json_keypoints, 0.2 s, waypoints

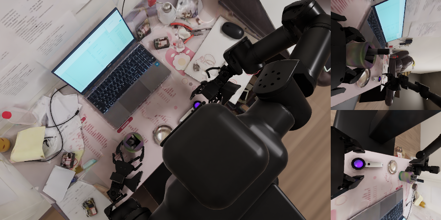R 149 -179 44, 1 71 -70, 100 -2 0, 70. L 235 137 54, 42 -90 -14, -91 -42 0, 83. Camera 142 37 1217, 8 -8 -99, -73 -69 0
{"right": {"points": [147.1, -264.0, 128.3, 103.7, -177.9, 43.9, 193.6, -179.7, 43.7]}, "left": {"points": [184.7, 244.9, 70.9, 188.1, 115.6, 53.8, 281.5, 158.9, 53.8]}}

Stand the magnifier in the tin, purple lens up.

{"right": {"points": [144.5, -264.8, 112.5, 101.3, -178.2, 28.5, 191.2, -179.8, 28.7]}, "left": {"points": [184.9, 244.2, 71.3, 193.8, 117.5, 54.0, 276.0, 155.6, 53.9]}}
